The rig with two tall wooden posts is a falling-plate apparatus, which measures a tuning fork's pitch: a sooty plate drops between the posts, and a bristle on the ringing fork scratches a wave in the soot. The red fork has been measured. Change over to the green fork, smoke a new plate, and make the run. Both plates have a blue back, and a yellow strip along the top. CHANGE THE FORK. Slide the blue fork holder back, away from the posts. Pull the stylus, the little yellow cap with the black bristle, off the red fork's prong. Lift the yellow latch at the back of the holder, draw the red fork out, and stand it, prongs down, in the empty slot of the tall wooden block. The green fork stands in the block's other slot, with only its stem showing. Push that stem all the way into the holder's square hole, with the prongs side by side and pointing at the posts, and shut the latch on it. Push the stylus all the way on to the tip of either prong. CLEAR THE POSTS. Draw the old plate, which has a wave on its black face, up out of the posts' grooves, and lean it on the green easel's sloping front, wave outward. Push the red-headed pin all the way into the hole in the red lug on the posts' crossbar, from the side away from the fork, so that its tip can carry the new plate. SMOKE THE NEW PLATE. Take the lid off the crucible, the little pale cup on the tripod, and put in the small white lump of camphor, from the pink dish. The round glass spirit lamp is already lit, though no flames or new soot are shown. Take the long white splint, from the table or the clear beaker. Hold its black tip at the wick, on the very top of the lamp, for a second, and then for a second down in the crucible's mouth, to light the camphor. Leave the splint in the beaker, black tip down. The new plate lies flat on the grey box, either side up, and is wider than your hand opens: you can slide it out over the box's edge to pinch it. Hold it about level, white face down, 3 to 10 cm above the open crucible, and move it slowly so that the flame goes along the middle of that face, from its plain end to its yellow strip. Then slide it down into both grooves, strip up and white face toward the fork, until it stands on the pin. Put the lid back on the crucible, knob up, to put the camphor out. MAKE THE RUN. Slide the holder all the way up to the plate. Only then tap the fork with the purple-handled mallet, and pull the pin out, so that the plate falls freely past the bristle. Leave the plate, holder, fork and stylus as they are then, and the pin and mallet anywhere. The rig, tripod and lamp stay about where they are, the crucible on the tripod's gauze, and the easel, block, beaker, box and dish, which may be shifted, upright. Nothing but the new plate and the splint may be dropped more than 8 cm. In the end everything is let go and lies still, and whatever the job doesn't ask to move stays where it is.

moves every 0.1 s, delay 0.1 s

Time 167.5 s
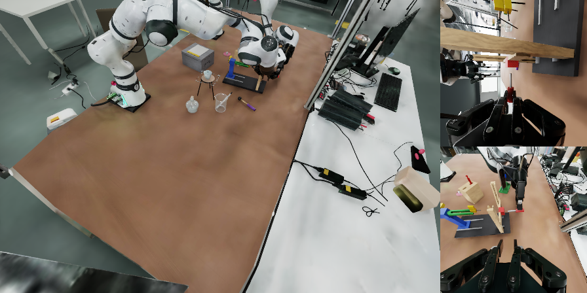C554 R586670508524582552591500458030e454583472 L610684536460534415510594532015e567606672

L495500506
L495500506
L495499506
L495499506
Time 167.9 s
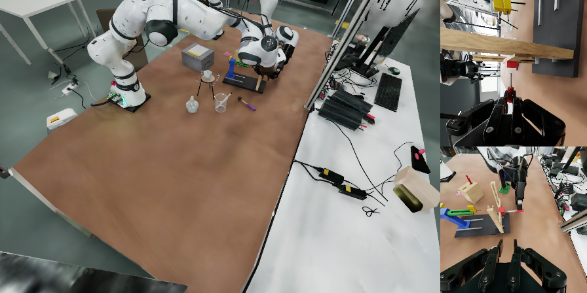C554 R586670508524582552591500458030e454583472 L610684536460534415510594532015e567606672

L495498506
L497497506
L498495505
L499496504
